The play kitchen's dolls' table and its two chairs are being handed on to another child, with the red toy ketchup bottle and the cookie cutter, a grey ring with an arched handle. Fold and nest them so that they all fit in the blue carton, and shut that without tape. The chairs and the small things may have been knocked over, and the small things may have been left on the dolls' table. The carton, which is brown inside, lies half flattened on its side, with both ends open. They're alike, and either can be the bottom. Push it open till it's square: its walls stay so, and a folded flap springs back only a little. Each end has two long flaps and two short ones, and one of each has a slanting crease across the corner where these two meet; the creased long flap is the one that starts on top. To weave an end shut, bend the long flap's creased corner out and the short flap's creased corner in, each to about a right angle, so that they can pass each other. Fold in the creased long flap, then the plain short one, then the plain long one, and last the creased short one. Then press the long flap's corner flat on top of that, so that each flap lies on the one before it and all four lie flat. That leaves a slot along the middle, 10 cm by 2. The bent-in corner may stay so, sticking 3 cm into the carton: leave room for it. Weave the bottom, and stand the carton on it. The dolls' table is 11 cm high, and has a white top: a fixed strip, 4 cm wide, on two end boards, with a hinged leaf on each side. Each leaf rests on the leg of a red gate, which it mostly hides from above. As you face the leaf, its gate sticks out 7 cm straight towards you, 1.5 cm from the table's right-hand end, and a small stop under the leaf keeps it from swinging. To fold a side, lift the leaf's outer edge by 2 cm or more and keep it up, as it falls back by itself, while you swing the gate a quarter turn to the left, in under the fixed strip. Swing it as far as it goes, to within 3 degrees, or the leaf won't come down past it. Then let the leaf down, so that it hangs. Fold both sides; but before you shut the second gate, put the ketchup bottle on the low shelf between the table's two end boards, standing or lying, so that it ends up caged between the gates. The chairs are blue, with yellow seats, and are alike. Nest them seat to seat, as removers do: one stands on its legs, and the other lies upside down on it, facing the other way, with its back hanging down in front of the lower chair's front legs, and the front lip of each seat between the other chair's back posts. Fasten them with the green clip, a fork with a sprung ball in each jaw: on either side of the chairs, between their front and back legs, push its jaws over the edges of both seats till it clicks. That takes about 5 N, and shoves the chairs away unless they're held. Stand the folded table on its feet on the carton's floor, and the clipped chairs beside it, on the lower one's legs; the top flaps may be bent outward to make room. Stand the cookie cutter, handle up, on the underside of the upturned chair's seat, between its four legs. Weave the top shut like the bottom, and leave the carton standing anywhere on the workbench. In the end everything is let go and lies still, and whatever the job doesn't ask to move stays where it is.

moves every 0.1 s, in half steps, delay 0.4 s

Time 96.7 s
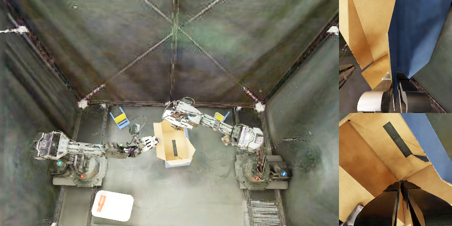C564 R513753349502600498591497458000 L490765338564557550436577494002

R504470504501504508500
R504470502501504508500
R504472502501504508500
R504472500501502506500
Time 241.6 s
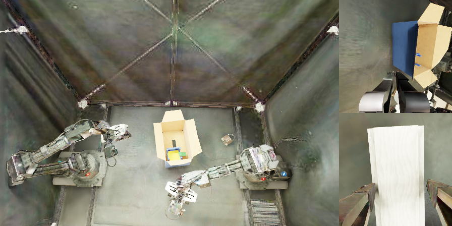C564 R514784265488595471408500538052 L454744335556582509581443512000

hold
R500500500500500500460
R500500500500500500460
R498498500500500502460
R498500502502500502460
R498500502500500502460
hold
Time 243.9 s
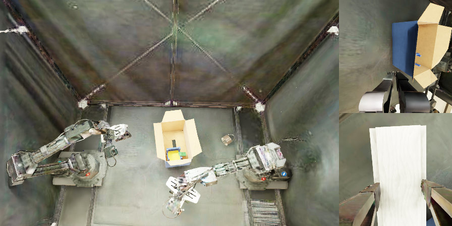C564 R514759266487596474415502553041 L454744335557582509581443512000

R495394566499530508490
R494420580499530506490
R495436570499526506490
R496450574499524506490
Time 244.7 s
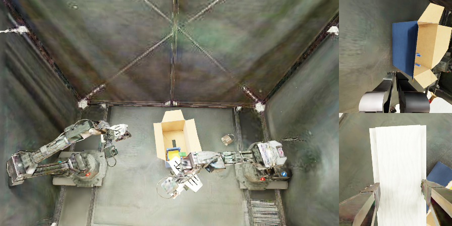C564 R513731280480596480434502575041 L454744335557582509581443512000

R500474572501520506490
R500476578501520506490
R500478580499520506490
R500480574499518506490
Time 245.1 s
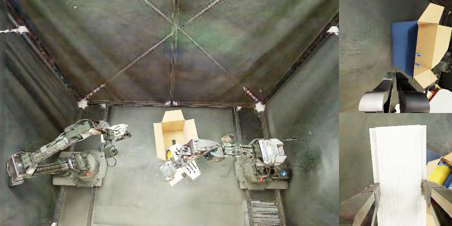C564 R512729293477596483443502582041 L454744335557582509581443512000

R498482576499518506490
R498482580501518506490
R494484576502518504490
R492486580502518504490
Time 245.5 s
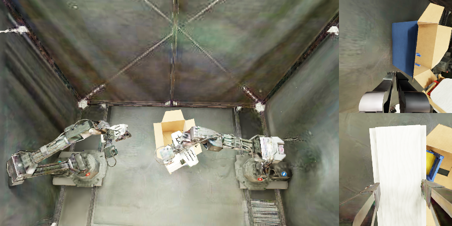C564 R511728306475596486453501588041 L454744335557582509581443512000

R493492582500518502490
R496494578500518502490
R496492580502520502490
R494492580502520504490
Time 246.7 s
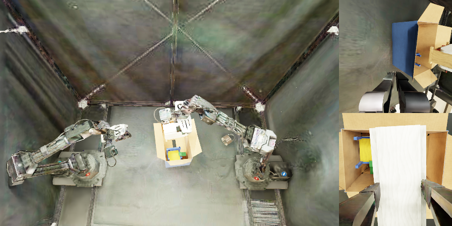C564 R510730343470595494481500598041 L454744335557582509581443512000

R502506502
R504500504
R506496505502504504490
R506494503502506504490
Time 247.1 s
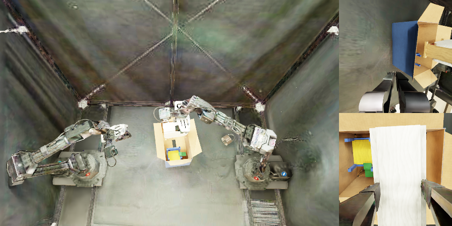C564 R509736345471595494483501599041 L454744335557582509581443512000

R506490503504504504490
R506484503504504504490
R504480502502504504490
R504476500501502506490
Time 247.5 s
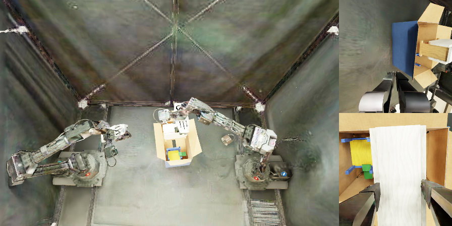C564 R509741345472596494484502599041 L454744335557582509581443512000

R504476500502502504490
R504476500502502504490
R504476500502502504490
R502478502502502504490
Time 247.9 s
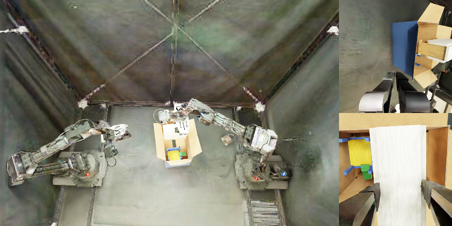C564 R509742346472596495485501599041 L454744335557582509581443512000

R500482502
R500488502
R500494502
hold
hold
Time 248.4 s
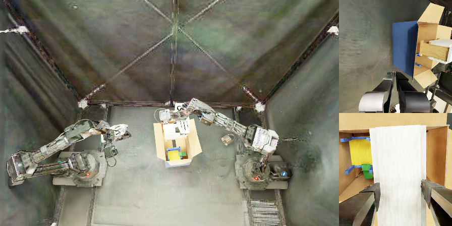C564 R509740345471596495485501599041 L454744335557582509581443512000

hold
hold
R506522503500502502490
R508544503
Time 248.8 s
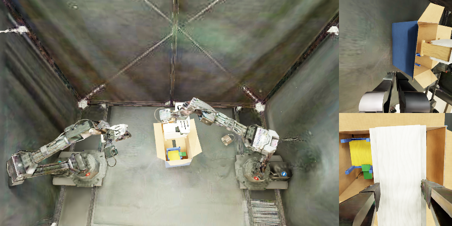C564 R509739345470595495486500599041 L454744335557582509581443512000

R510572503
R508588503
R502592498
R504594498
R504594496
R504594496
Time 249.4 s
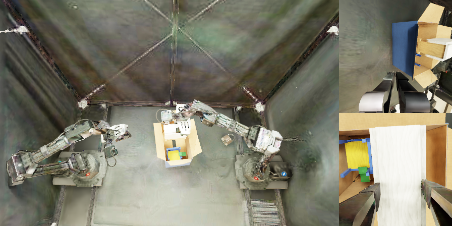C564 R510745346468595496487500599041 L454744335557582509581443512000

R504594496
R504592496
R504578496
R505572494497500494490
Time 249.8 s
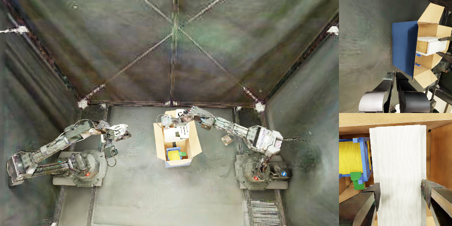C564 R510759347468595497487499599041 L454744335557582509581443512000

R505568494497500494490
R507566493497500494490
R507556493497498494490
R507550493497498494490
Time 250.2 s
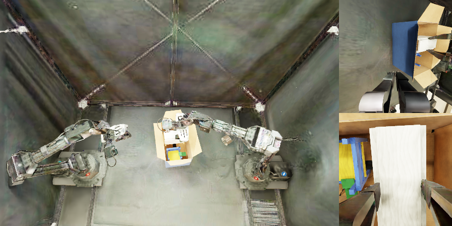C564 R510769347466594497488498599041 L454744335557582509581443512000

R507548493497498494490
R507548493497498494490
R507546493497498494490
R507548493497496492490
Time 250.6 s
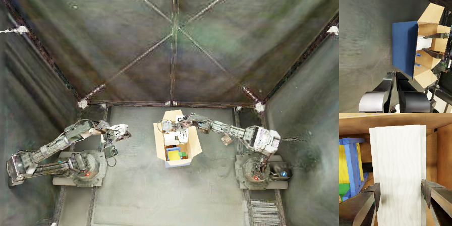C564 R510774347466594497488499599041 L454744335557582509581443512000

R507548493497498494490
R509544493497498494490
R509536493499498494490
R511532493499498494490
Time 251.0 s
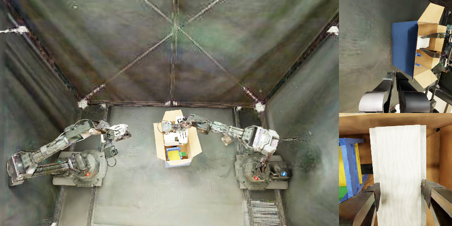C564 R510777347466594497488499599041 L454744335557582509581443512000

R509530493497498494490
R509530493497498492490
R509528493497498494490
R507522495499498494490
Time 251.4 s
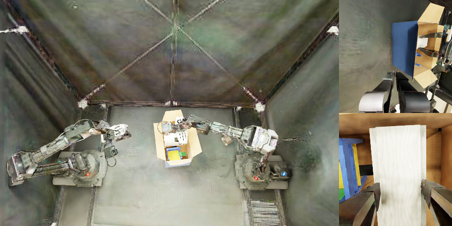C564 R509779347466594497488499599041 L454744335557582509581443512000

R504514496
R502508498
R502504498
R500502496
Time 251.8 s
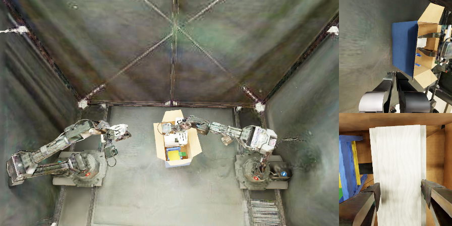C564 R510782347468595496488500599041 L454744335557582509581443512000

R500504496
R500502496
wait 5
R500500500500500500514
R500500500500500500508
R500500500500500500507
hold
hold
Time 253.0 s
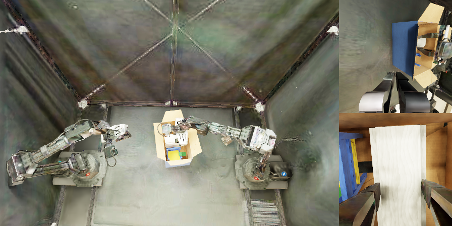C564 R511783346469595496488500599041 L454744335557582509581443512000

hold
R504484502
R510468503
R514442503
R511416509
R505388511503500506500
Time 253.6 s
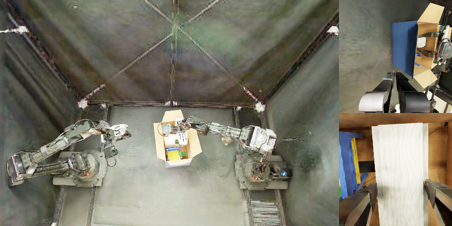C564 R511783346470595496487500599049 L454744335557582509581443512000

R503376512503500506500
R516380516502508502500
R532386519500516498500
R554412524499526490500
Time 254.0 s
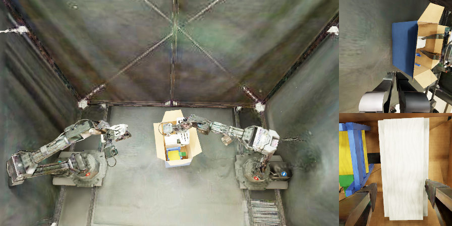C564 R513776345472596494486502599049 L454744335557582509581443512000

R568430523499532486500
R556454522501524490500
R560462520501524488500
R570466521499528486500
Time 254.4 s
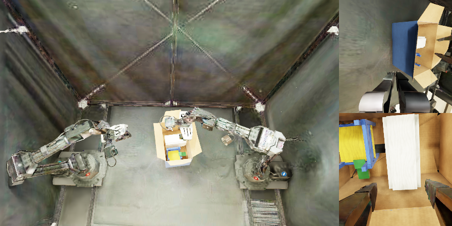C564 R517760345474596494492504600049 L454744335557582509581443512000

R560474518499524488500
R567482517497526488500
R577490514494530483500
R563490513495524487500
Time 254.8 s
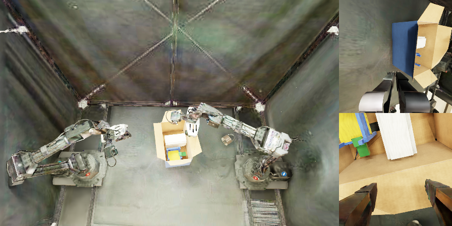C564 R527754348483598496509506599049 L454744335557582509581443512000

R567498515496526485500
R575504514494532483500
R559504510495524487500
R559508512495526487500
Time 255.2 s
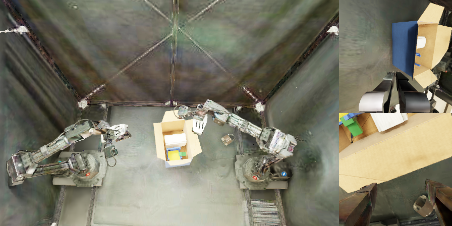C564 R539752349491599494525508596049 L454744335557582509581443512000

R565514511494532485500
R575522512490538481500
R573526514490542483500
R567530511490540483500
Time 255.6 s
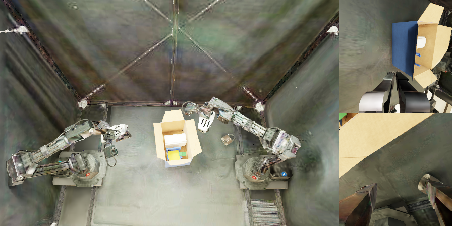C564 R549753351499600491541509591049 L454744335557582509581443512000

R563530511490542485500
R559530508490542485500
R555530508490542485500
R552532507490542485500
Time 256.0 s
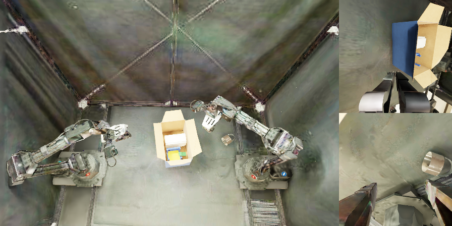C564 R560758352506599484561509579049 L454744335557582509581443512000

R548532507490542485500
R546534507490542485500
R544536507490542485500
R542536506492542485500
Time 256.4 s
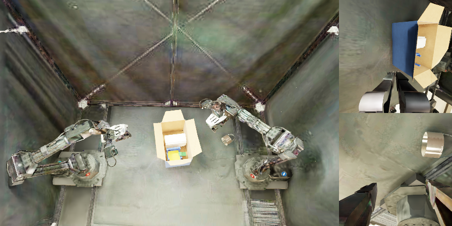C564 R569763353510597476580507560049 L454744335557582509581443512000

R540536506492542485500
R540534504490542485500
R538534504490542483500
R538532504490542483500
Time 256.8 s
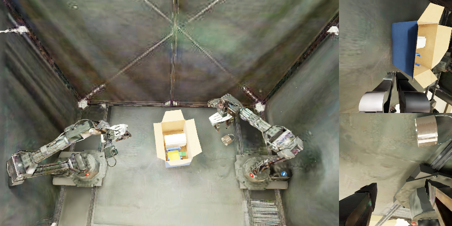C564 R577769354511594468593502537049 L454744335557582509581443512000

R534532504490542483500
R536530504490542483500
R534530504490542483500
R532530501490542483500
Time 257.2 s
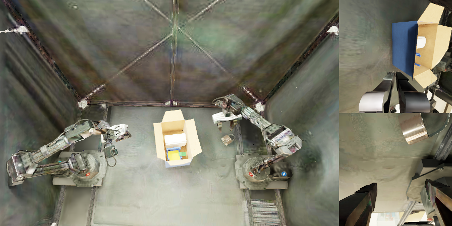C564 R582774354510591461599495512049 L454744335557582509581443512000

R532530501490542483500
R532528501490542483500
R532528499490542481500
R532528501490542481500
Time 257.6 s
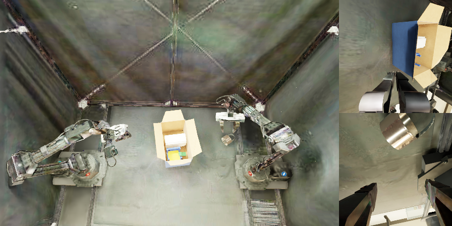C564 R587779355507589454598485486049 L454744335557582509581443512000

R530528499490540481500
R530526499490540481500
R528526499490540481500
R522518498491526487500
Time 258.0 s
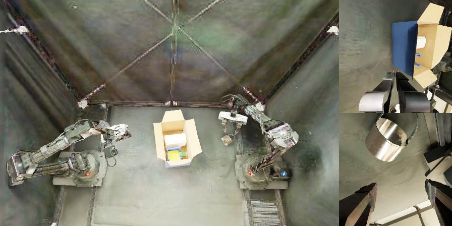C564 R592783355503586449589474463049 L454744335557582509581443512000

R522516498491524489500
R520516498491524487500
R523516496491526487500
R517510496493516491500
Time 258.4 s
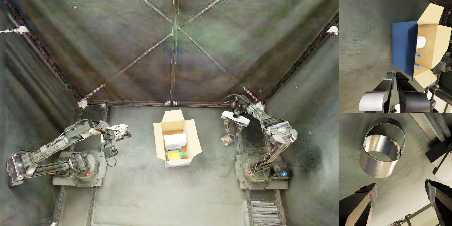C564 R596787355499583445575464444049 L454744335557582509581443512000

R517510496493516491500
R517512494493518489500
R519514496491522487500
R518512498493520489500
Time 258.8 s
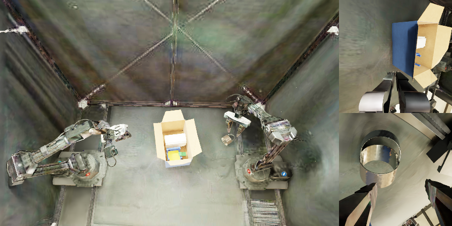C564 R598790355496582442564458436049 L454744335557582509581443512000

R515510496495512493500
R511506495496506496500
R508504497
R509502495
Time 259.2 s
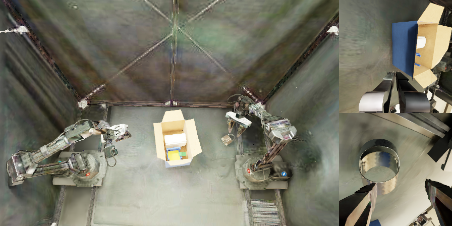C564 R599791356494580441555453431049 L454744335557582509581443512000

R507502495
R507502495
R507502495
R506502497
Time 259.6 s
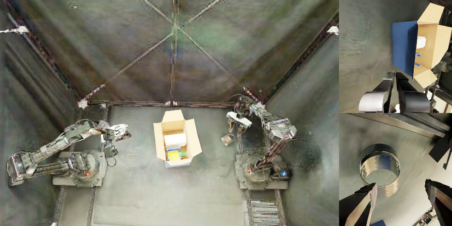C564 R600792356493580441551452429049 L454744335557582509581443512000

hold
hold
hold
hold
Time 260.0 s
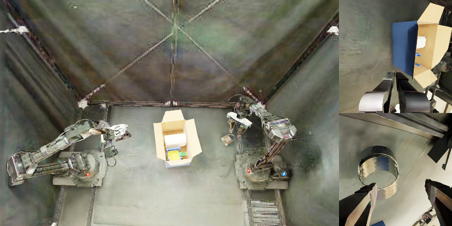C564 R600792355494580440551451429049 L454744335557582509581443512000

R499516492500498500476
R498528482500498500476
R500526484502498500487
R496524485
R496522485
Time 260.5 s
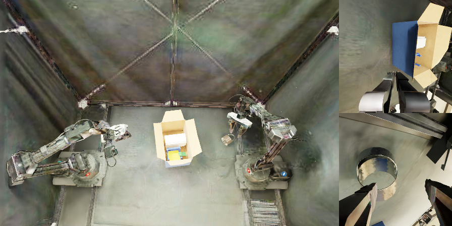C564 R601792355494579439550450430043 L454744335557582509581443512000

R494520485
R493512489
R495510491
R495512489
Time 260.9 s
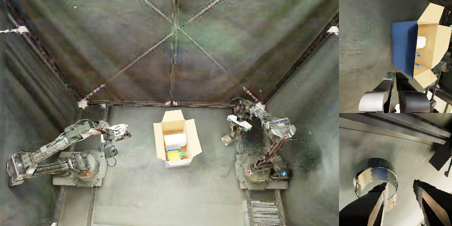C564 R601797352494580440549450429025 L454744335557582509581443512000

R493514489
R493514489
R495512491
R497508494
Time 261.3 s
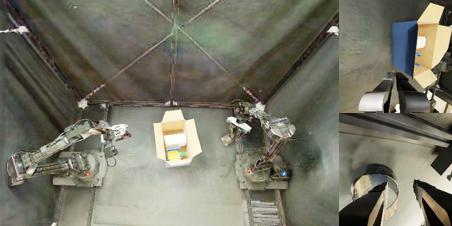C564 R601799350494580440549450429025 L454744335557582509581443512000

R494504497
R494502497
R494500497
R494500497
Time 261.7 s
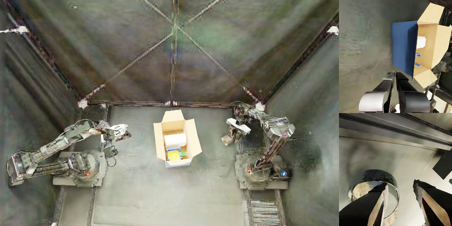C564 R601801349494580440549450429025 L454744335557582509581443512000

R494500497
hold
hold
hold
hold
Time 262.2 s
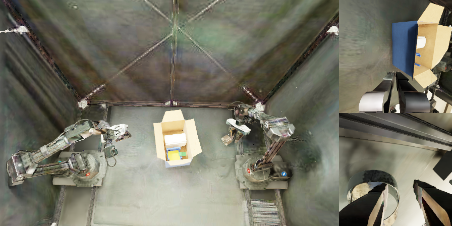C564 R601801349494580440550450429025 L454744335557582509581443512000

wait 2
R500500500500500500475
R500500500500500500475
R500500502500500500489
hold
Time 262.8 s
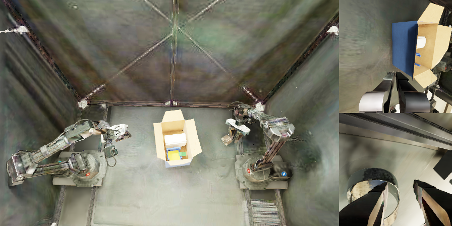C564 R600801348494580440551450429025 L454744335557582509581443512000

hold
hold
hold
hold
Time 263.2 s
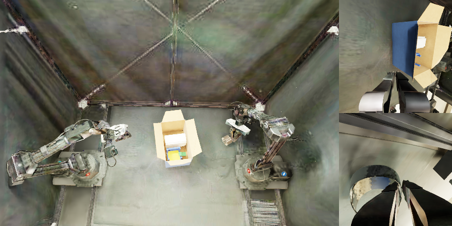C564 R600801348494580440551451430003 L454744335557582509581443512000

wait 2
R500478500502498498498
R500454500
R493448487511488487498
R486454478520480478498
R481462470527474475498
R486468462529472475498
R490472463531474475498
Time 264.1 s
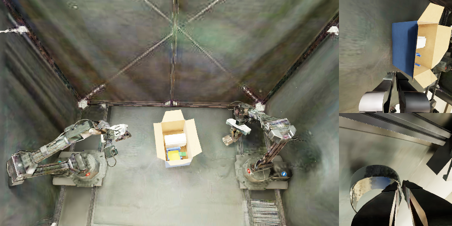C564 R600797347496580440551449430003 L454744335557582509581443512000

R490476463533476475498
R490480463533476475498
R490484463535476478498
R492488463536476480498
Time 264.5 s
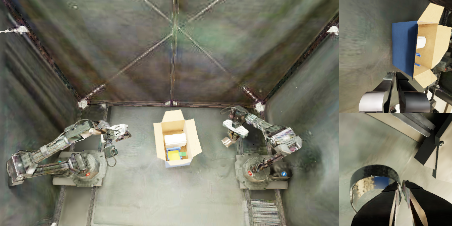C564 R597791343516587453553452430003 L454744335557582509581443512000

R492490463536476480498
R492494463538478482498
R490496465538478482498
R488500465538478482498
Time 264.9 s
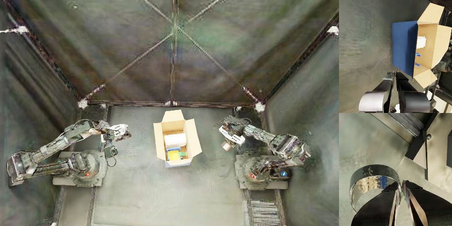C564 R594787336534591475556459428003 L454744335557582509581443512000

R486502464538480480498
R483504466538480480498
R480506466539480478498
R474506465539482478498
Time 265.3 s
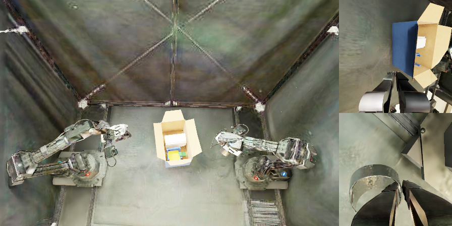C564 R591785329545589501561470427003 L454744335557582509581443512000

R465504466540482480498
R460506464540482480498
R456508463541482478498
R450510459539484478498
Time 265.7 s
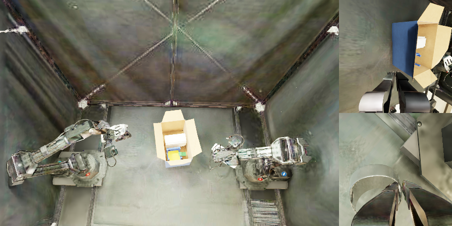C564 R588786322554580526566479428003 L454744335557582509581443512000

R446512456539484478498
R448514458534486480498
R454514463528490481498
R461512472524492484498
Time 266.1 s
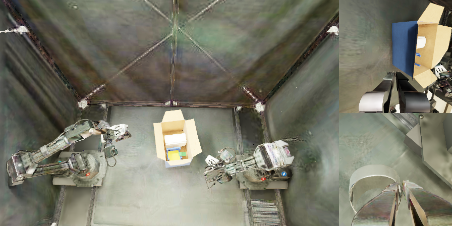C564 R581788314560564549571488430003 L454744335557582509581443512000

R472508483517494492498
R483512490511496495498
R488516495506498499498
R492518497
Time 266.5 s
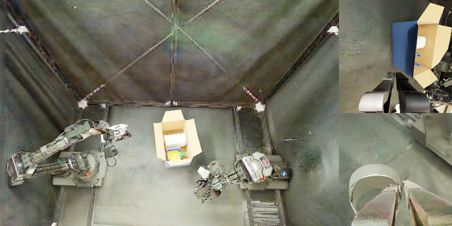C564 R573791307563545564574491433003 L454744335557582509581443512000

R492516497504498500498
R492514497
R494512497
R496514500
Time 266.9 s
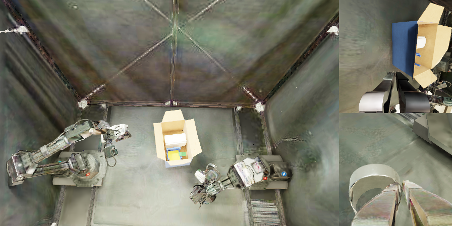C564 R570794305563539567575492434003 L454744335557582509581443512000

R496514498
R498508500
hold
hold
